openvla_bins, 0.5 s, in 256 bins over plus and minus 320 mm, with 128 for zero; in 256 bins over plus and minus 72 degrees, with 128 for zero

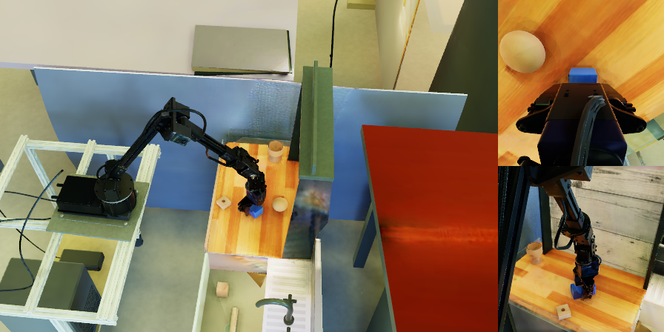R 10 113 1449, 2 62 78, -74 53 -41, 49. Camera 1310, 0 -63 -78

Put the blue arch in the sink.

128 128 128 128 128 128 82
